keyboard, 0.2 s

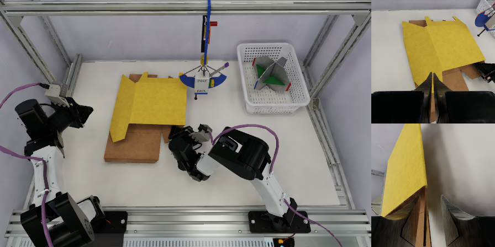R -42 912 518, -5 22 97, 60 79 -15, 31. L -329 722 493, 40 26 88, 90 -26 -34, 0. Camera 954, -1 86 51, 100 1 0

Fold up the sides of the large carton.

R> w1 x1
